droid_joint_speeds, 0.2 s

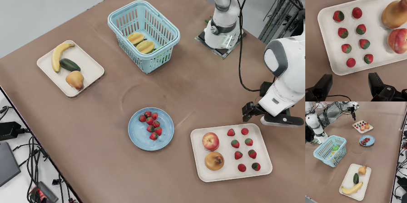R joints 41 6 14 -133 -9 140 19, 314 426 134, 8 0 -100, 68 -73 5, 63. Camera 839 410 966, -31 -34 -89, -74 67 0

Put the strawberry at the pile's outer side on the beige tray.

[-0.05, -0.01, 0.05, -0.02, 0.03, 0.02, -0.03, 0.00]
